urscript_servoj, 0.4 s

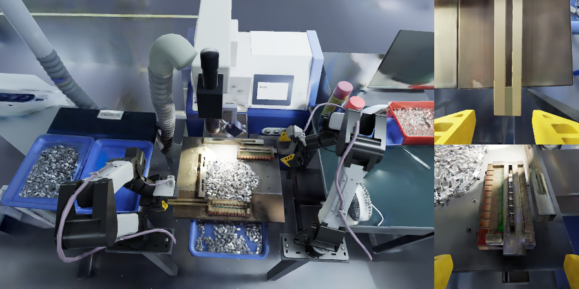R joints -12 125 76 -59 -57 -111, 352 -212 43, 2 86 -51, 100 -2 0, 89. L joints 6 71 24 -46 29 99, 141 217 20, 1 -48 -88, -100 2 -2, 44. Camera -187 22 871, 55 2 -83, 4 -100 0
servoj([-0.2167, 2.1849, 1.3339, -1.0349, -1.0022, -1.9387]) # right
rq_move(14) # right
servoj([0.1090, 1.2359, 0.4154, -0.8067, 0.5080, 1.7201]) # left
rq_move(137) # left

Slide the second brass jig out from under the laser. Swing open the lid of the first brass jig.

rq_move(12) # right
servoj([0.0857, 1.3041, 0.3870, -0.7305, 0.4893, 1.7035]) # left
rq_move(158) # left
